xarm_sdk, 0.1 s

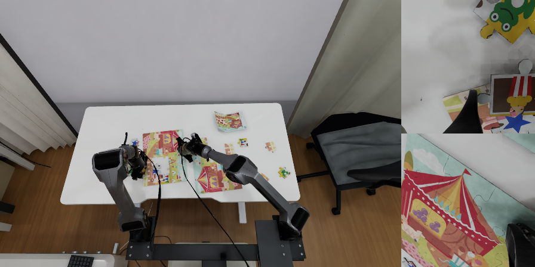R 395 163 16, 31 36 -88, -75 -47 -46, 0. L 277 355 39, -1 -1 -100, 99 -17 0, 63. Camera -142 33 1144, 50 2 -87, -1 -100 -2
right.set_servo_cartesian([394.9, 163.3, 16.2, -152.2, 7.2, -54.2])
right.set_gripper_position(0)
left.set_servo_cartesian([276.9, 354.8, 38.8, -179.7, 0.5, 80.2])
left.set_gripper_position(540)

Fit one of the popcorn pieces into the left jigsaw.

right.set_servo_cartesian([391.9, 161.6, 4.5, -152.6, 7.5, -54.8])
left.set_servo_cartesian([294.9, 316.8, 45.3, -180.4, 0.2, 86.2])
left.set_gripper_position(522)
